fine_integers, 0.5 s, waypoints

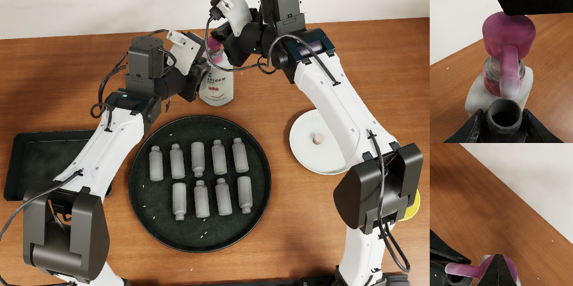R 517 3 276, 53 68 -51, 79 -62 0, 0. L 485 39 210, 63 -60 -49, -67 -74 6, 31. Camera 24 20 891, 37 0 -93, -5 -100 -2
51661,289,27569,-21634,-10511,-12343,0,48537,3905,21009,22627,-8261,12887,3054

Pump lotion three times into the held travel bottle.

51534,-277,21089,-22364,-10340,-11398,19,48538,3912,21001,22621,-8266,12878,0
